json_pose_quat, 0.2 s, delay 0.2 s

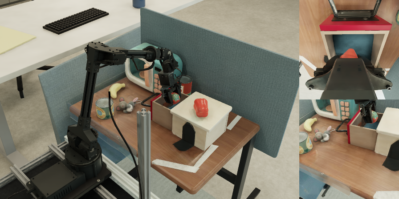R 361 -20 101, 2 -28 -96, 100 6 0, 38. Camera -337 -606 734, 58 58 -58, 71 -71 0
{"arm": {"position": [0.361, -0.020, 0.101], "rotation": [0.102, 0.678, 0.721, -0.095], "gripper": 0.038}}

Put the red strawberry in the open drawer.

{"arm": {"position": [0.360, -0.028, 0.074], "rotation": [0.118, 0.676, 0.719, -0.112], "gripper": 0.031}}
